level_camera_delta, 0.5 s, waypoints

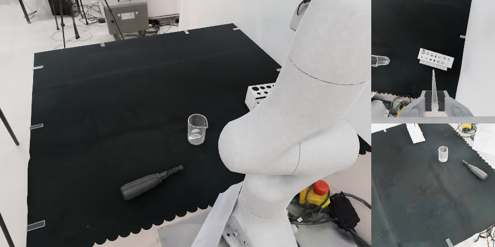R 414 396 807, 1 100 -1, 87 0 50, 7. Camera 750, 2 71 71, 100 -2 0

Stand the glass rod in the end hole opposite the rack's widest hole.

R556516603499500499493
